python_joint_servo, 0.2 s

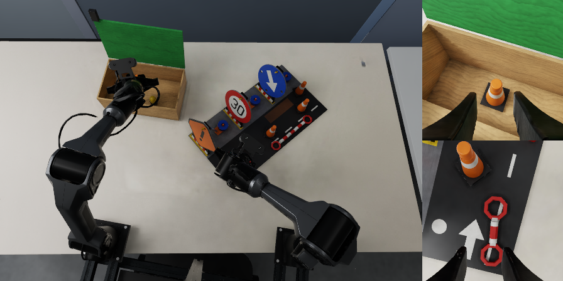R joints 56 98 -61 -17 62 98, 244 -108 84, 28 -15 -95, -60 -80 -5, 31. L joints -7 119 -79 51 23 -68, 524 252 107, 69 16 -70, 23 -97 1, 35. Camera 43 -14 970, 30 0 -95, 4 -100 1
right.servo_j([0.970, 1.716, -1.064, -0.299, 1.075, 1.713])
right.gripper.move(0.031)
left.servo_j([-0.122, 2.071, -1.382, 0.882, 0.410, -1.189])
left.gripper.move(0.035)

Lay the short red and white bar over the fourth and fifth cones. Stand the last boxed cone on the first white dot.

right.servo_j([0.994, 1.748, -1.041, -0.323, 1.064, 1.773])
left.servo_j([-0.122, 2.076, -1.368, 0.892, 0.397, -1.186])
